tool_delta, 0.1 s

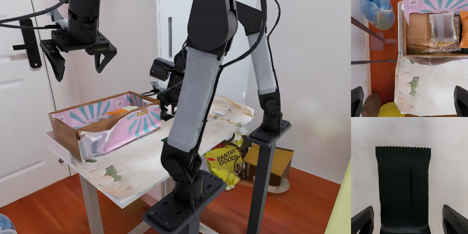R -38 386 903, -26 94 22, 71 3 71, 74. L -227 130 568, -32 90 29, 67 0 74, 98. Camera 401, 0 40 92, 100 1 0

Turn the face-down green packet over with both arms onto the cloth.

R496498510502498500499 L500500500500500500501
